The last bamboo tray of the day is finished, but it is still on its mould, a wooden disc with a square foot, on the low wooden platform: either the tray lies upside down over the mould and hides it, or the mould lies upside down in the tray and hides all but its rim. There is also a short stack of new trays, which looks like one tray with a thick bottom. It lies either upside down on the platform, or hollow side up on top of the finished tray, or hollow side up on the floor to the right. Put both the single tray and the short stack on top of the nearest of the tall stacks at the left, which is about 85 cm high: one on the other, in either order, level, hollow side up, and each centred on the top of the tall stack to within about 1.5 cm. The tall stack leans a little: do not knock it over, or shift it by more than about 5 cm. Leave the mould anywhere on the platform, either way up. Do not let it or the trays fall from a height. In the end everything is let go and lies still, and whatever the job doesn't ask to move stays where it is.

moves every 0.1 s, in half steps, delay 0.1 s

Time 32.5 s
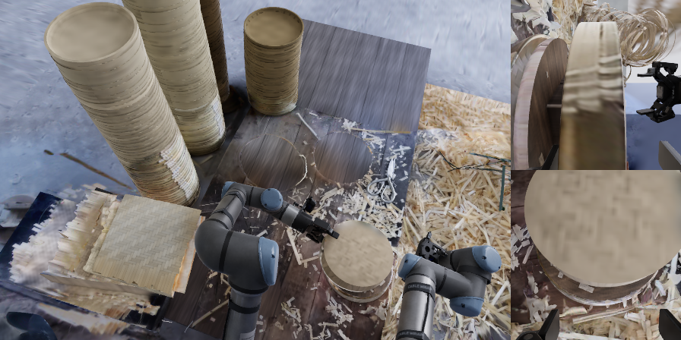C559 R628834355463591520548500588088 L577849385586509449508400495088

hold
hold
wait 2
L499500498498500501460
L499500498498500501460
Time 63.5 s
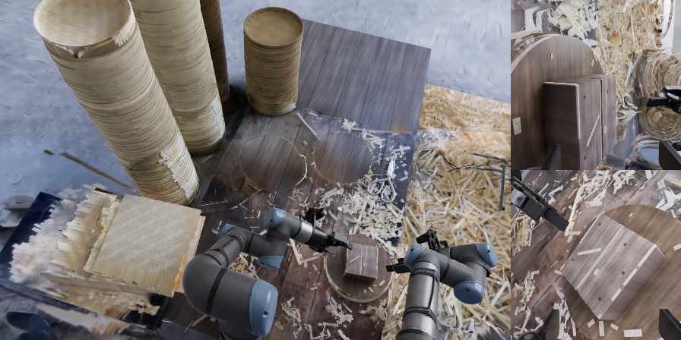C559 R617841361431571514569560541088 L582843375585550482549413490088

R478516543431562560500
R487512538441550551500
R493510530456538538500
R496506520470524525500
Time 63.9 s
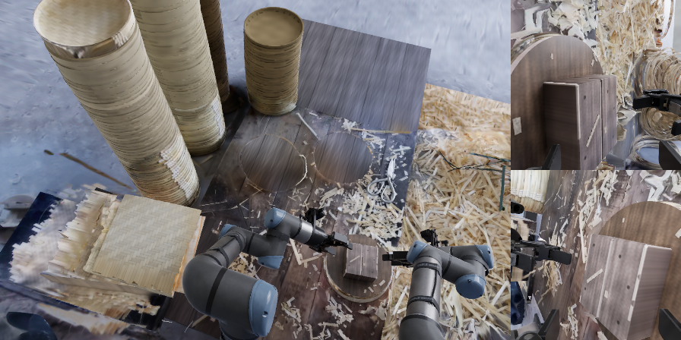C559 R614843367418555516556582503088 L582843375585550482549413490088

R500504513482514514500
R500502506490508508500
R501502504495504504500
hold
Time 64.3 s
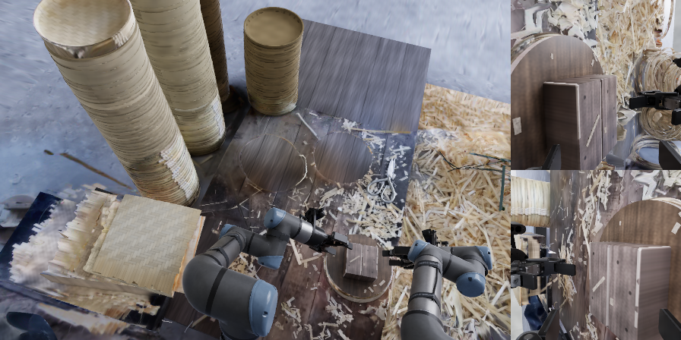C559 R613843368415550518549586491088 L582843375585550482549413490088

hold
hold
hold
hold
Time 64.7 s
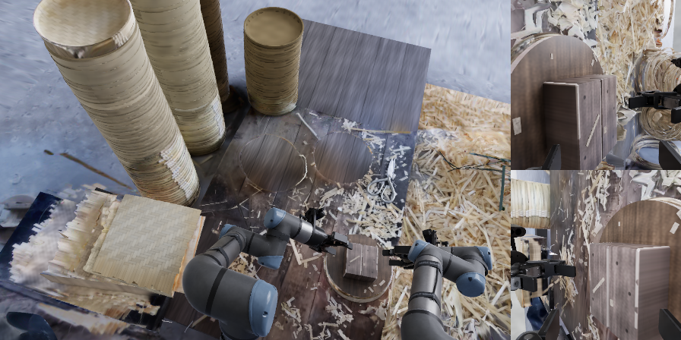C559 R614843369415550518549587489088 L582843375585550482549413490088

hold
R493508498 L506508498
R487516500 L513516496
R483522499 L519524494
R479526501 L522528491
R479526501 L522528491
R481526500 L521526493
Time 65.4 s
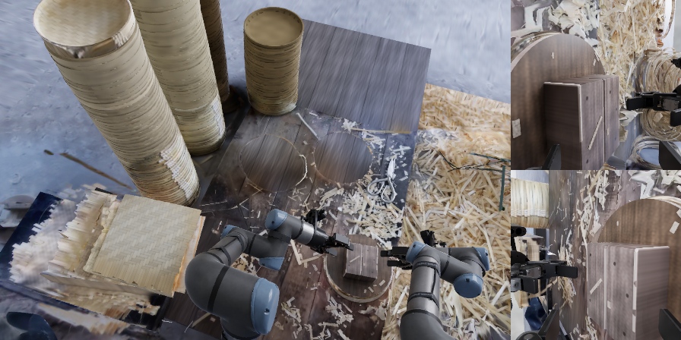C559 R612846369415550518549587490088 L584846374585550483549413490088

R481524500 L521524493
R483522499 L519522494
R485520501 L517520494
R485518501 L515518495
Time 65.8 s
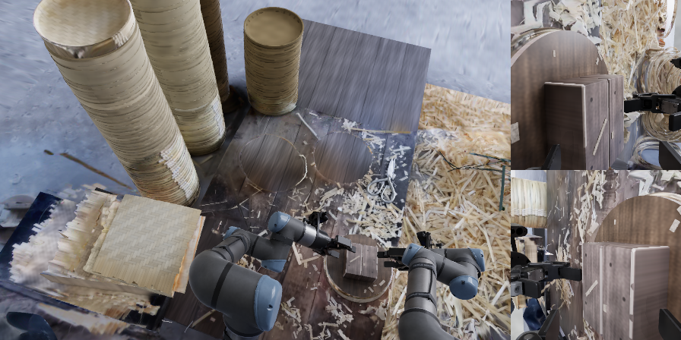C559 R610848369415550518549587490088 L586848374585550483549413490088

R487516500 L513518496
R487512500 L513514496
R485508501 L513510496
R485504501 L514506498
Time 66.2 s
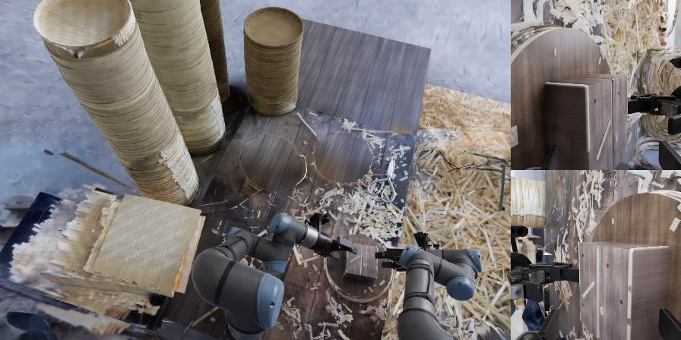C559 R609850369415550518549587490088 L588850373585550483549413490088

R486502502 L514504498
R486500502 L514502498
R488500502 L512502498
R488498502 L511502496
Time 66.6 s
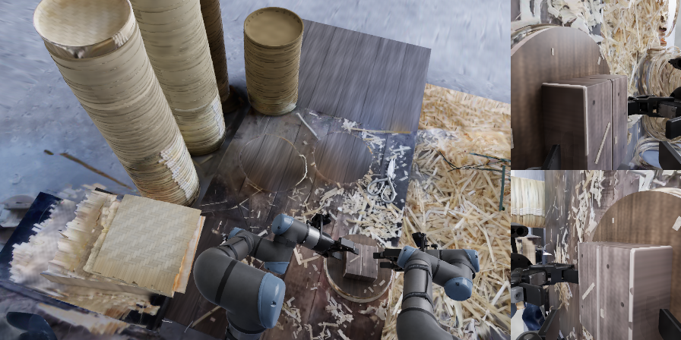C559 R607851369415550518549587489088 L589851373585550483549413490088

R490498501 L510502497
R490498501 L510502497
R490498501 L510502499
R490496501 L510502499
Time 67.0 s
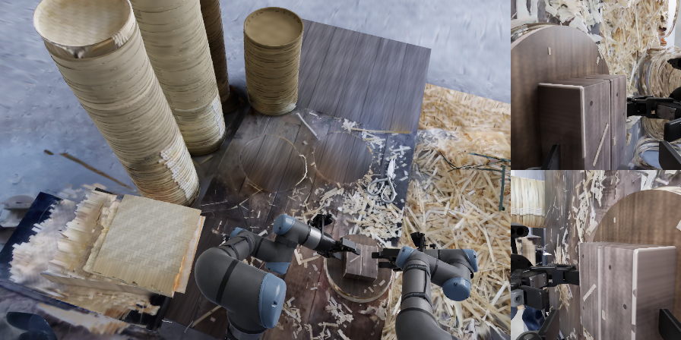C559 R606851369415550518549587489088 L590851372585550483549413490088

R490496501 L510502499
R490496501 L510502499
R490496501 L510502497
R490498501 L510502497
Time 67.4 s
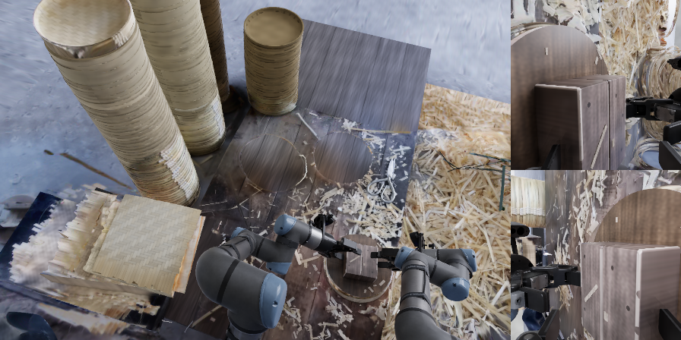C559 R605851369415550518549587489088 L591851372585550483549413490088

R490498503 L510502497
R492498502 L508502498
R494498502 L506502498
R496496501 L504502499
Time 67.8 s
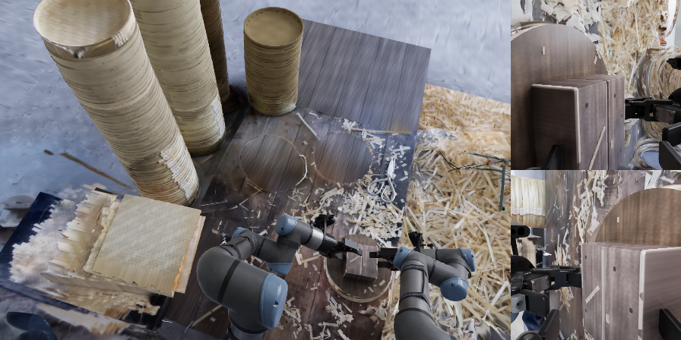C559 R604851370415550518549587489088 L592851372585550483549413490088

R497496499
R497496499
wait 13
R496498501 L504502499
R496498501 L504502499
R496498501 L504502499
R496498501 L504500499
R496498501 L504500499
R496498501 L504500499
R496498501 L504500499
L503502497
L503502497
L503502497
R496496501 L503500497
R496496501 L503498497
R496492501 L505496496
R496490501 L505492496
R496484501 L505486496
R496478501 L505482496
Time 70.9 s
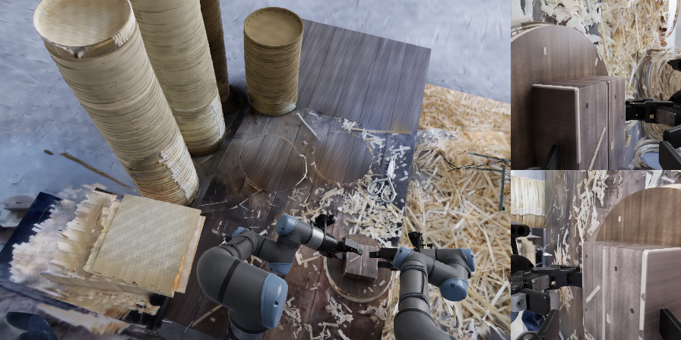C559 R604851370415550518549586489088 L592851372585550483549414490088

R496472501 L505474496
R496468501 L505468496
R496466501 L505466496
R496468501 L505466496
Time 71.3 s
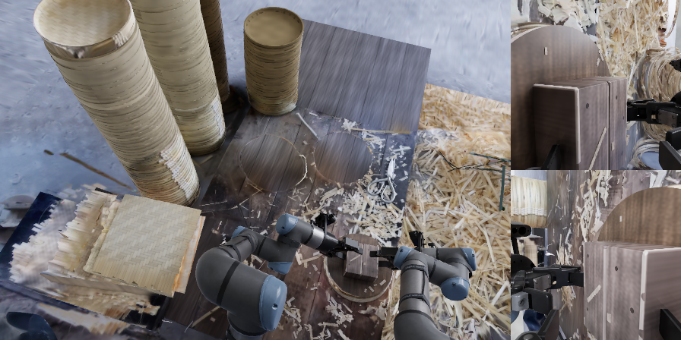C559 R604848369415550518549586489088 L592848372585551483550414490088

R496472501 L505470496
R497476503 L505476496
R497484503 L505482496
R497488503 L505486496
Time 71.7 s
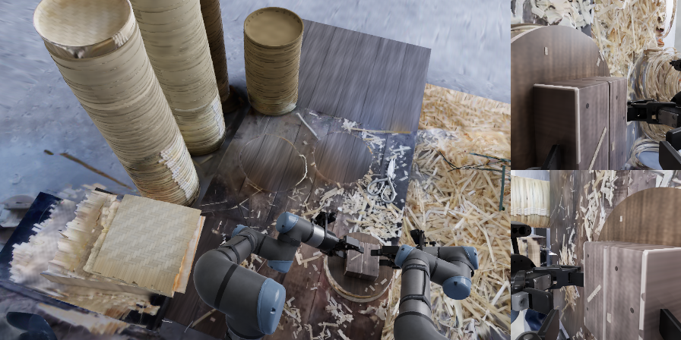C559 R604845369415550518549586489088 L592846372585551483550414490088

R496492501 L505490496
R496494501 L505492496
R496494501 L505492496
R496496501 L505494496
R496496501 L505494496
R496496501 L505494496
R494496502 L503494497
R494496500 L503494495
R489496499 L498494494
R485496499 L494494494
R478498497 L487496492
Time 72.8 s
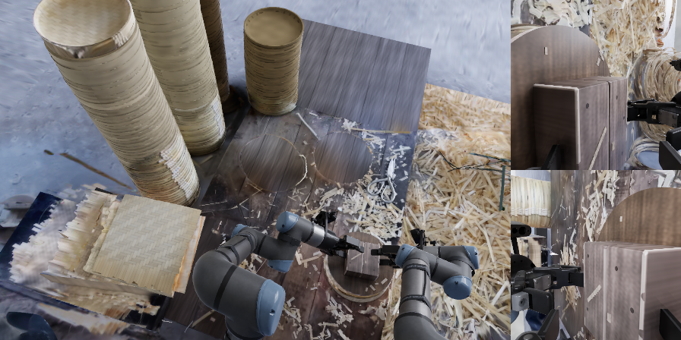C559 R604844369416550518549586489088 L592845372584551483550414490088

R473498494 L482496489
R466498492 L475496487
R459496490 L467494483
R454496488 L463494483
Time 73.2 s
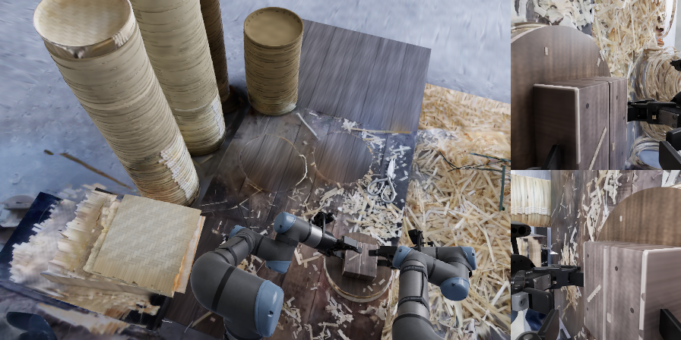C559 R601844369416551518549586489088 L590845372584551483550414490088

R451496487 L460494481
R449496487 L458494480
R449496485 L458494480
R447496486 L458494480
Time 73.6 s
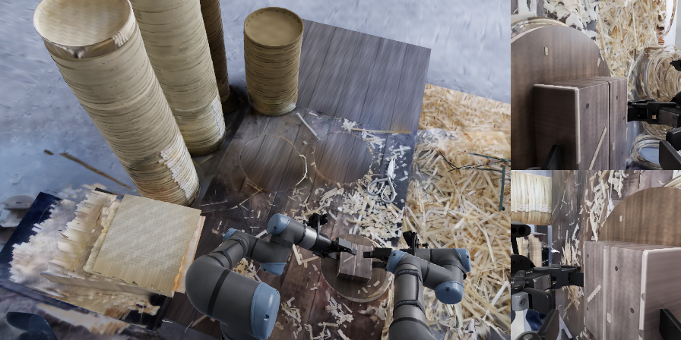C559 R596844367416551518549586489088 L585845370584551483550414490088

R447496486 L458496480
R447496486 L458496480
R447496486 L458496480
R447496486 L458494480
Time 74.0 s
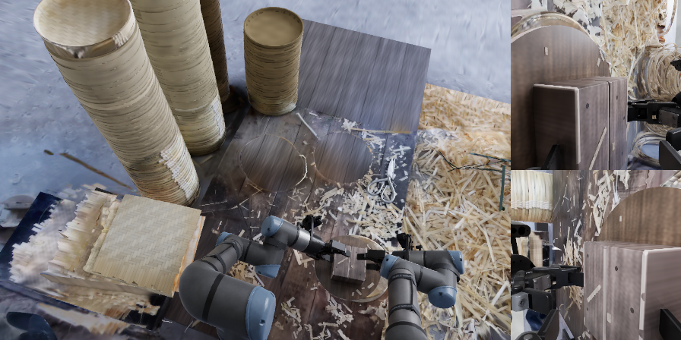C559 R591844365416551518550586489088 L579845368584551483550414490088

R449496487 L458494480
R459496490 L470494485
R461496492 L472494484
R463496491 L474494485
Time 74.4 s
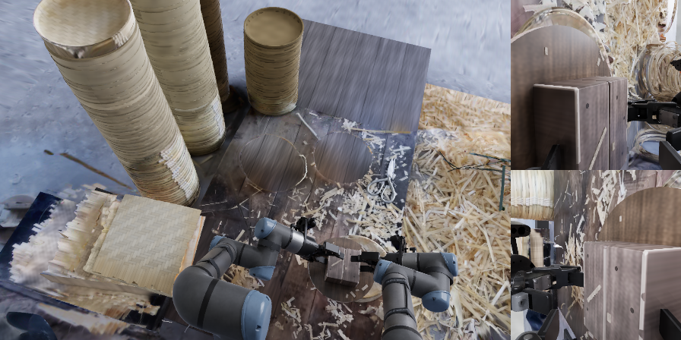C559 R585844364416551518549586489088 L574845366584551483550414490088

R466496492 L474494485
R466496492 L477494487
R468496492 L477494487
R468496494 L479494488
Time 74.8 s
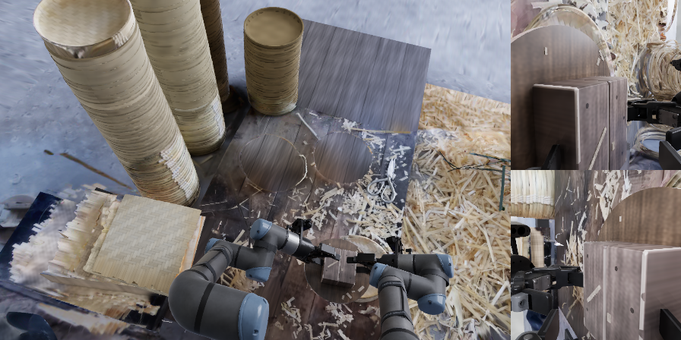C559 R582844362416551518549586489088 L570845365584551483550414490088

R470496493 L481494487
R473496494 L482494489
R475496495 L484494490
R477496495 L486494490
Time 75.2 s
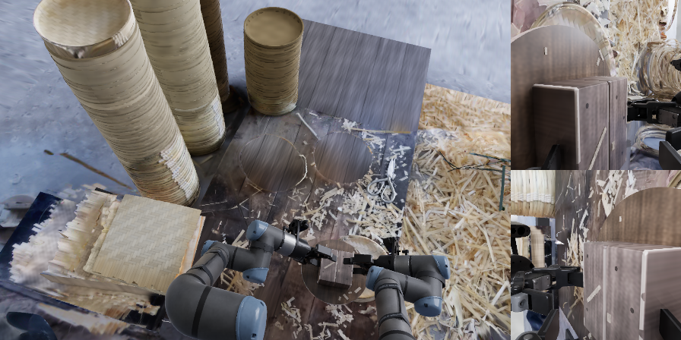C559 R579844361416551518549586489088 L567845364584551483550414490088

R480496496 L489494491
R480496496 L491494490
R482496497 L491496492
R482496497 L493496492
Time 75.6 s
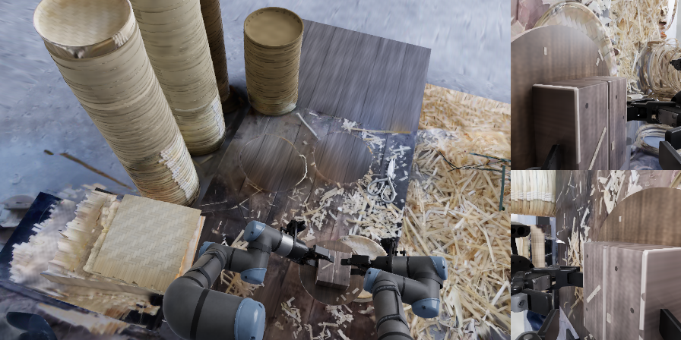C559 R577844361416551518549586489088 L565845364584551483550414490088

R485496499 L494496494
R485494499 L496494493
R487494498 L496494493
R487494498 L496494493
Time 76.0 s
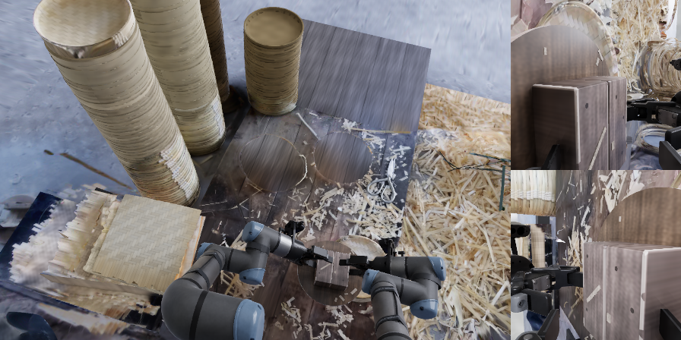C559 R575845360416551518550586489088 L564845363584551483550414490088

R487494498 L496494493
R487496498 L496496495
R487496500 L496496495
R487496500 L498496494
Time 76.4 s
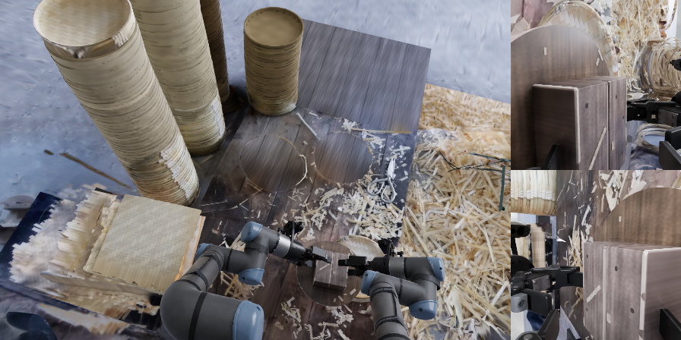C559 R574844360416551518550586489088 L563845363584551483550414490088

R487496500 L498496494
R487494500 L498496494
R487494498 L498494494
R487494498 L498494494
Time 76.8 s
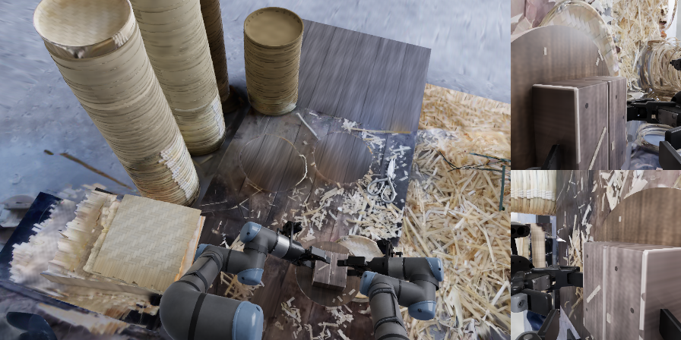C559 R573845360416551518550586489088 L562845363584551483550414490088

R489494499 L498494494
R492494501 L501496496
R492496501 L503496495
R494496502 L503496495
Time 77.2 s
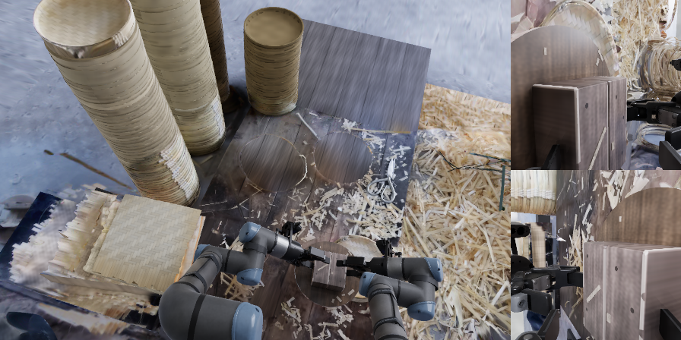C559 R573844360416551518550586489088 L561845362584551483550414490088

R494496502 L505496496
R494496502 L505496496
R494496502 L505496496
R494496502 L505496496
R494496500 L503496495
R492496501 L501496496
R487496498 L496496495
R484494497 L494494494
R477494495 L487494492
R473494494 L482494489
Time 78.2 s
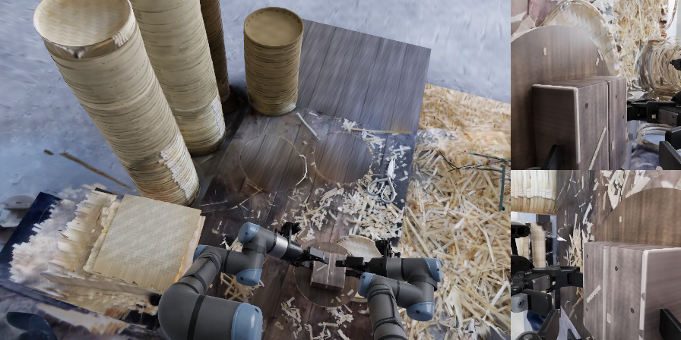C559 R572844359416551518550586489088 L560845362584551483550414490088

R466494492 L475494487
R459496490 L468496485
R465496490 L475496487
R463496489 L470496485
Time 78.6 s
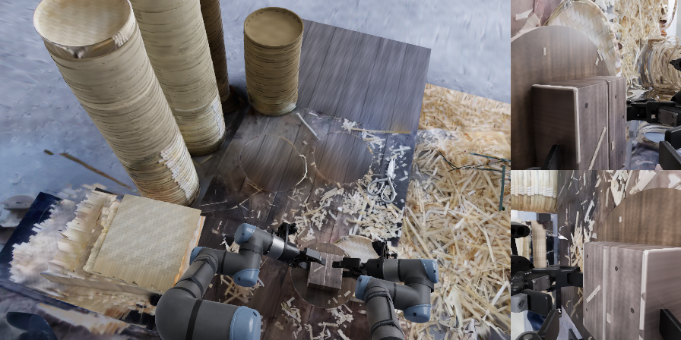C559 R569844358416551518550586489088 L557845361584551483550414490088

R460496488 L468496485
R466496492 L475496487
R463496491 L470496487
R461496490 L468496485
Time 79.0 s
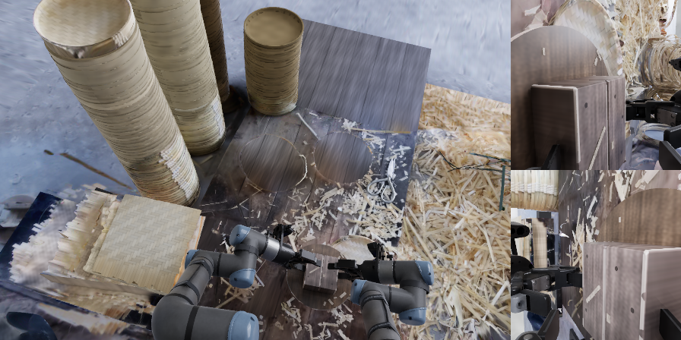C559 R565844357416551518549586489088 L553844360584551483550414490088

R466494492 L475498487
R463494491 L470498487
R461494490 L468498485
R468494492 L475498487
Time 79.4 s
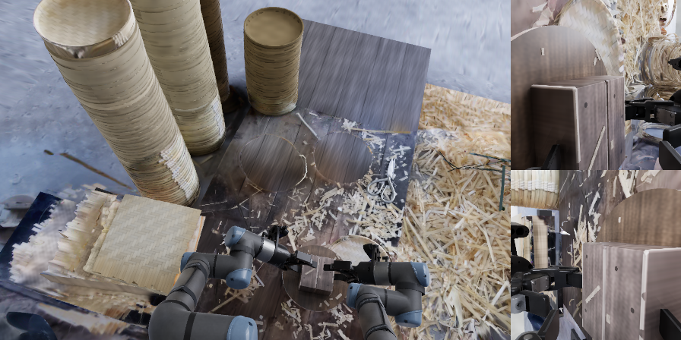C559 R561844356416551518549586489088 L549844358585551483550414490088

R463496489 L472498486
R461496490 L468498485
R468496492 L475498487
R463496491 L470498487
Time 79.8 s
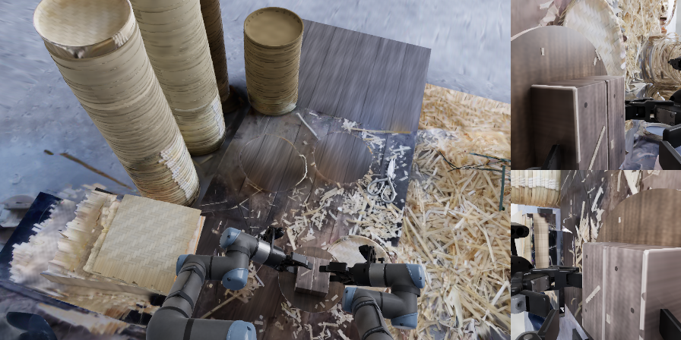C559 R557844355416551518549586489088 L545844357584551483550414490088

R461496490 L468498485
R468496492 L475498487
R463496489 L472498486
R460496488 L468498485
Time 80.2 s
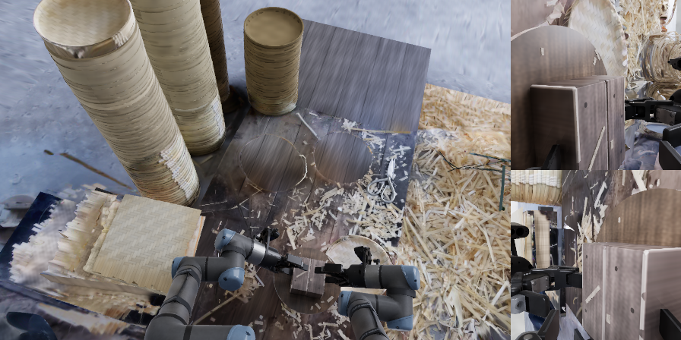C559 R553844353416550518549586489088 L541844356584551483550414490088

R467496490 L475498487
R465496488 L472498486
R461496490 L468498487
R468496492 L475498489
